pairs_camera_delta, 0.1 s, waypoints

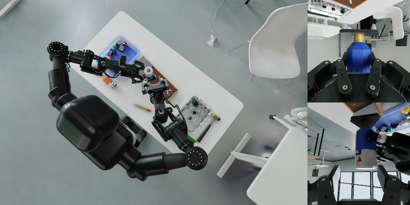R -4 -131 1010, -14 -72 68, -98 18 -2, 65. L -31 -165 1095, 94 14 33, 8 -98 18, 50. Camera 1316, 0 -18 -98

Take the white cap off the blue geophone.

R: position x=-12 y=+0 z=-4 rotation rx=+1.2 ry=-0.1 rz=+3.8 grip=+1 | L: position x=+0 y=+0 z=+1 rotation rx=-0.1 ry=-0.1 rz=+0.1 grip=-42
